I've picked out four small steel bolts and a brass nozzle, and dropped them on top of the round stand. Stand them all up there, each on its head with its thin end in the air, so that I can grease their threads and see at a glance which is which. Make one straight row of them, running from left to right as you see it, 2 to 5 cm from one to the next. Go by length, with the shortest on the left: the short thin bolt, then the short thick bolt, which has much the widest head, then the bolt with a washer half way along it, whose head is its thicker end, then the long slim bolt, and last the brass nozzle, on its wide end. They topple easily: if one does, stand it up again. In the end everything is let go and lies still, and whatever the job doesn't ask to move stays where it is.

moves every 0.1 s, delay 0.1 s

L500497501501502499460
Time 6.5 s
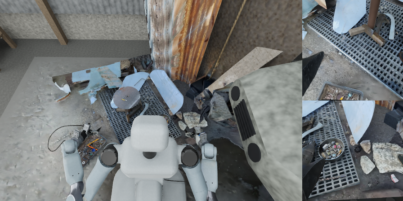C560 R586818371479558579597500525102e584769223 L389816374529558576593502463102e403772235

L501495501503504499460
L501491505505506498460
L504488508506509497460
L510484521507512496460
L517482531507515495465
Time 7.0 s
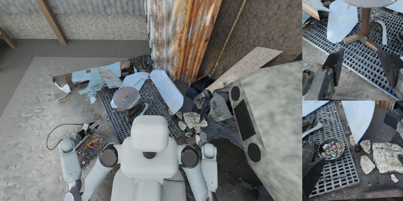C560 R586818371479558579597500525102e584769223 L392810378543549575586501450034e397772241

L525483543505515496480
L529486550503513497491
L533490553501511500500
L533495553499508502500
L535499553496506503500
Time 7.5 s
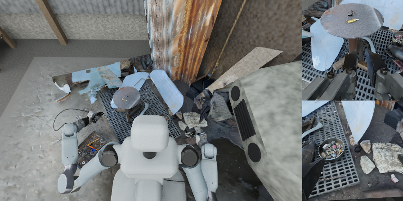C560 R586818371479558579597500525102e584769223 L407803402560545566573501432013e381771266

L535502553494505505500
L535505552492503508500
L534508552491502510500
L533511548489500511500
L529513546488498512500
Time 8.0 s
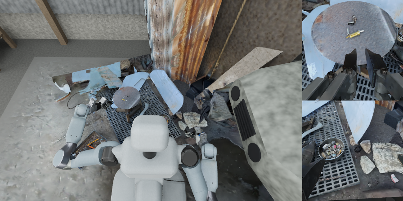C560 R586818371479558579597500525102e584769223 L423808429554564555572500430013e370762297

L527512539488497512500e498469570
L525511534488496512500e489419571
L508519525485494516500e494396571
L502524523482492518500e508387578
L489524520482490519500e518383575
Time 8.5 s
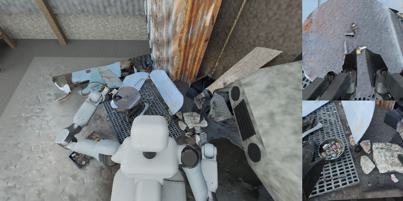C560 R586818371479558579597500525102e584769223 L440812441547577544572496431013e371748325

L477523518483488521500e526385571
L464517516486488521500e527397557
L453510515489488520500e526412543
L452503513494490516500e519436525
L464497510498494510500e510466510
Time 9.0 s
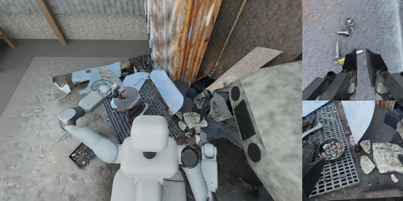C560 R586818371479558579597500525102e584769223 L438819445529590533579497438013e377724343

L485498504500499504500
hold
hold
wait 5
L501506504
L503513507501500500500
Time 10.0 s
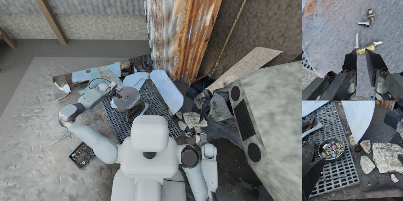C560 R586818371479558579597500525102e584769223 L435819447526590534579500439013e379717346

L505519508
L505521509501500501500e513496516
L504517508e514492515
L499513504
L498509503
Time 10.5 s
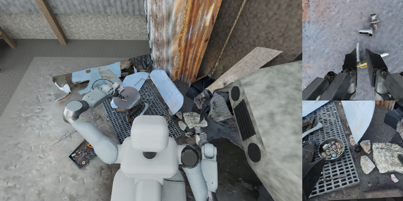C560 R586818371479558579597500525102e584769223 L437827451525590536579502439013e384716352

L501508502
L501507501e509491507
L500505501e510488508
L497503501
L497503500
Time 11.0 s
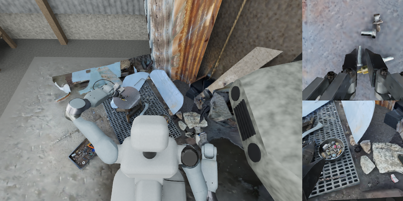C560 R586818371479558579597500525102e584769223 L438830452525590535579502439013e387714355

L499503499500499500487
L499503499500499500487e506492504
L500503498499500499494e506491504
L499502498
L499502498
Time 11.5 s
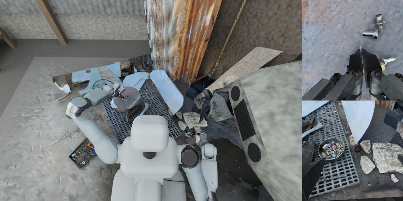C560 R586818371479558579597500525102e584769223 L438830452526590536579501439004e389712356

L499502498
L500502498
L500502498
L500502498
L500501499
L500496498500501500497
L500491497500502500497
L500484495500508500497
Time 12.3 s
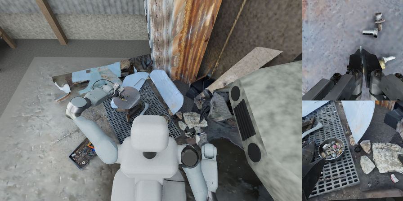C560 R586818371479558579597500525102e584769223 L438829451526590535579502438004e389711355

L501479494500514500497e503482497
L500481488501520500497e502481496
L499483483501525501497
L499492478500528501497
L499498478501529501497
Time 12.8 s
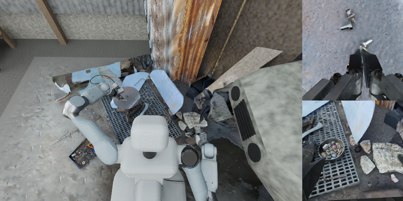C560 R586818371479558579597500525102e584769223 L439822442537590521547502412004e389706354

L499507481500526501497e500508503
L499512485500523501497e502513506
L501515492501517500497
L500516496500513500497
L500511499500507500497
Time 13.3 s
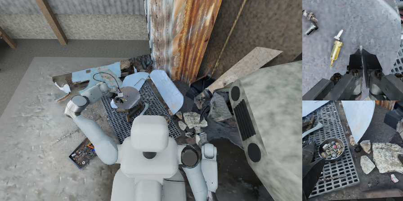C560 R586818371479558579597500525102e584769223 L439829434542591506510502400004e390709356

L499507502
L500502503
hold
L500501501500501501514
L500501500500501501511
